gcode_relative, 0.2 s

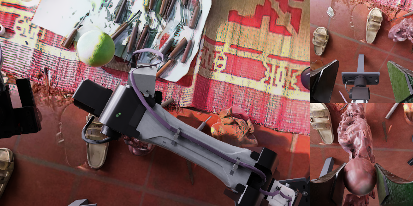R 240 40 390, 19 -14 -97, -26 -96 9, 49. L 273 288 508, 39 0 -92, -1 -100 0, 86. Camera 179 11 1090, 15 -2 -99, -12 -99 0

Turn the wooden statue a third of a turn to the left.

T1 G91 G1 X-1.1 Y0.6 Z-0.2 A0.1 B0.0 C0.4 S10.4
T2 G91 G1 X0.0 Y0.0 Z0.0 A0.0 B0.0 C0.0 S87.0
